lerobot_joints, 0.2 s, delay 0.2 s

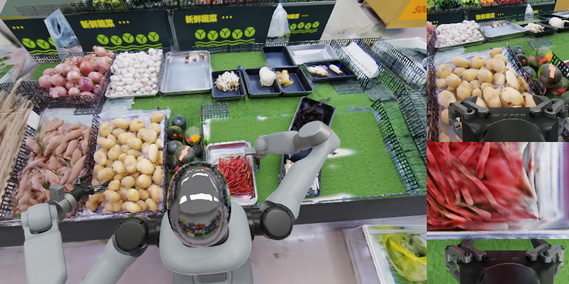R joints -143 -52 56 92 49 -20 -20, 466 -307 -35, 15 3 -99, 99 -2 15, 102. L joints 142 -53 -113 -121 -53 35 51, 297 474 285, 76 -29 -58, -35 -94 1, 102. Camera -145 -23 1237, 53 -3 -85, -7 -100 -1
{"right_j1.pos": -142.9, "right_j2.pos": -52.0, "right_j3.pos": 55.8, "right_j4.pos": 91.8, "right_j5.pos": 48.5, "right_j6.pos": -20.2, "right_j7.pos": -20.2, "right_grip.pos": 100, "left_j1.pos": 142.5, "left_j2.pos": -53.4, "left_j3.pos": -113.5, "left_j4.pos": -120.7, "left_j5.pos": -52.9, "left_j6.pos": 34.8, "left_j7.pos": 51.4, "left_grip.pos": 100}

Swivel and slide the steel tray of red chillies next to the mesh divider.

{"right_j1.pos": -143.0, "right_j2.pos": -52.1, "right_j3.pos": 55.9, "right_j4.pos": 92.0, "right_j5.pos": 48.3, "right_j6.pos": -20.0, "right_j7.pos": -20.0, "right_grip.pos": 100, "left_j1.pos": 142.5, "left_j2.pos": -53.4, "left_j3.pos": -113.5, "left_j4.pos": -120.7, "left_j5.pos": -52.9, "left_j6.pos": 34.8, "left_j7.pos": 51.4, "left_grip.pos": 100}
